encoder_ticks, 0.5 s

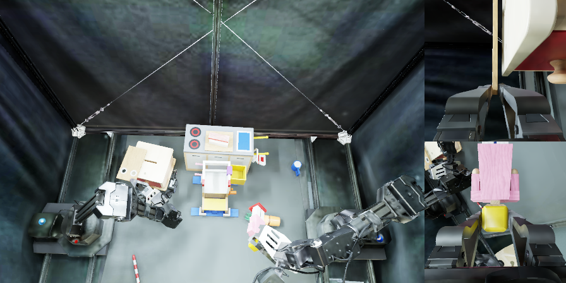R joints 29 -17 4 -25 79 -28, -88 -124 347, 18 52 -84, -49 -69 -53, 32. L joints 3 33 31 49 108 -72, 163 297 117, 68 73 1, 1 0 -100, 6. Camera -214 14 1245, 44 -1 -90, 2 -100 2
2377,1858,2094,1766,2951,1731,32,2087,2420,2403,2605,3272,1230,6

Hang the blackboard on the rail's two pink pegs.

2377,1858,2094,1766,2951,1731,0,2030,2336,2387,2663,3328,1466,0
